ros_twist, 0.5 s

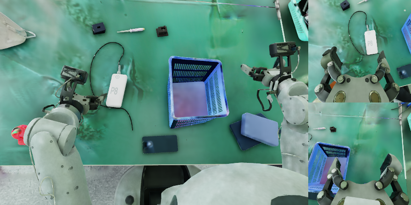R 463 -244 228, 82 11 -56, 13 -99 0, 121. L 382 351 159, 72 -18 -67, -26 -96 -2, 110. Camera 151 195 853, 26 -10 -96, -3 -100 10

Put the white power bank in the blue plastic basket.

right_twist: {linear: {x: 0.000, y: 0.000, z: 0.000}, angular: {x: 0.00, y: 0.00, z: 0.00}}
right_gripper: {position: 0.121}
left_twist: {linear: {x: 0.036, y: -0.131, z: -0.120}, angular: {x: 0.02, y: 0.17, z: 0.17}}
left_gripper: {position: 0.100}
